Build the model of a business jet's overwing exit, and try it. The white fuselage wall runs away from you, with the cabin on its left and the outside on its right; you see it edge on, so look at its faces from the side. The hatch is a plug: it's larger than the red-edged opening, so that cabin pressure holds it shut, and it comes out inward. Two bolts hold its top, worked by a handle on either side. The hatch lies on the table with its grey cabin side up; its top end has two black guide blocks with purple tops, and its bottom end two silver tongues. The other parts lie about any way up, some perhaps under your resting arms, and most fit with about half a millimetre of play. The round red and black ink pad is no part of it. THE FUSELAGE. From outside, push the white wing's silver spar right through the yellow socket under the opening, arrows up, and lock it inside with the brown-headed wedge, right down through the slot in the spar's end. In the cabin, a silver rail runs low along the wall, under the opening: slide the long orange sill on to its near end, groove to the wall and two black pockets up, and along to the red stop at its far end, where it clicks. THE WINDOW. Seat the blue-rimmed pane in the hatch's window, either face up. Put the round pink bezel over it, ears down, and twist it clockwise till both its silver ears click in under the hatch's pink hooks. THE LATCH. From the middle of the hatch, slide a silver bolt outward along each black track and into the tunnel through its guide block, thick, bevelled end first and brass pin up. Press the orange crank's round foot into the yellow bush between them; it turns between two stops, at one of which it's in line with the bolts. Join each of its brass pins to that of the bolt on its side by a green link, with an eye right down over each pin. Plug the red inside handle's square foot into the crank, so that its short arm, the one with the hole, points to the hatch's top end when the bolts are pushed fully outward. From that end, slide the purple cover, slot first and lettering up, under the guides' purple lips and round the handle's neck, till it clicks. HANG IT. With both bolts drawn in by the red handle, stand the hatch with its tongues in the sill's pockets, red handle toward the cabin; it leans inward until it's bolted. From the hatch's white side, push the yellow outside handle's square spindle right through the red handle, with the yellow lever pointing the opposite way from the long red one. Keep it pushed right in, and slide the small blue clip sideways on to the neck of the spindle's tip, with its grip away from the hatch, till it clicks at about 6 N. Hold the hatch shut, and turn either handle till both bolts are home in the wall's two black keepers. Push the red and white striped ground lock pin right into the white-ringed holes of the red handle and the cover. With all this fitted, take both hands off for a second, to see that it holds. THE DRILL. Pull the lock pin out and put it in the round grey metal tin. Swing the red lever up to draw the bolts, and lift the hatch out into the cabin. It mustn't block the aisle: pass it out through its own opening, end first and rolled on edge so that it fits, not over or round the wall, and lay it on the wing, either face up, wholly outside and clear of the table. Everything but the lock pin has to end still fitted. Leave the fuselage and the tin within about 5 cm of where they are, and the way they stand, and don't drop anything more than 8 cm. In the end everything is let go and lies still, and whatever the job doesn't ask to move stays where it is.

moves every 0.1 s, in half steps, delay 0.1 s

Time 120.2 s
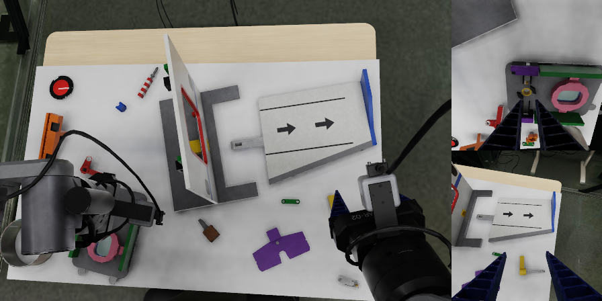C577 R528669267486573566598501520060e570557210 L415697265496600504483503402022e359614251

R510554413456506494494 L502418504
R508554414456506494493 L502450506
R508554414458506494500 L502484504e501476526
R512556413458508494495 Le503476526
R514556415456508492500 L498498504
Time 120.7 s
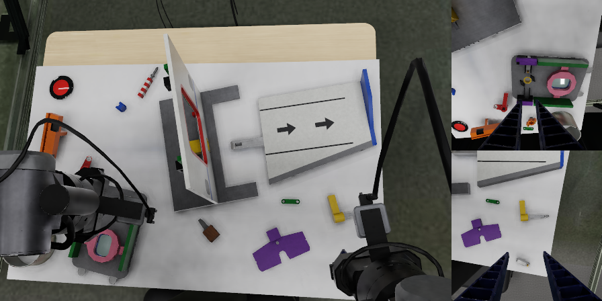C577 R531684243494595532599502514052e570560211 L416685265496600504483503401022e358609256

R514556415456506492495
R514556417458506492500
R512532453476504495500 Le505488514
R505510490494502498500 Le505488514
Re500502492
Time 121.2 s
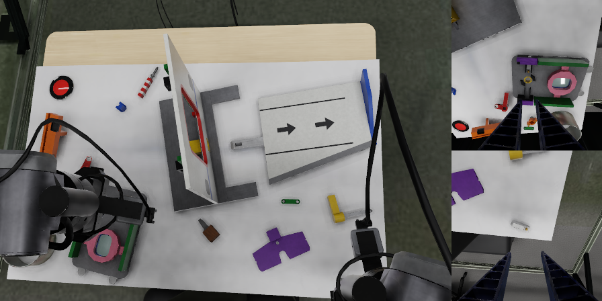C577 R533695225500600501600500509047e570571214 L416685265496600504483504402022e358606258

hold
hold
hold
hold
R496500502500478500500
R490500506500458498500
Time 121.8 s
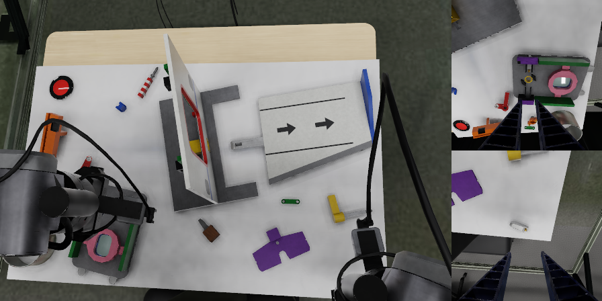C577 R534695225500600501599500511047e570572213 L415685265496600504483504402022e358606259

R484498509502454498500
R484498507502452500500
R486500505500452500500
R486500507502452500500
R486500509502452500500
